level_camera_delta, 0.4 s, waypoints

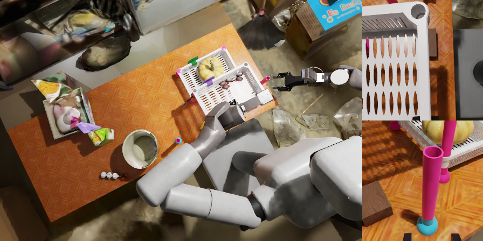R 457 1177 294, -88 48 4, 5 0 100, 44. L 243 1034 145, 36 91 22, 46 3 -89, 12. Camera 1258, 0 100 9, 100 0 0

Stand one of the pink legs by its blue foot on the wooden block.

R440541503500500500501 L500500500500500500488
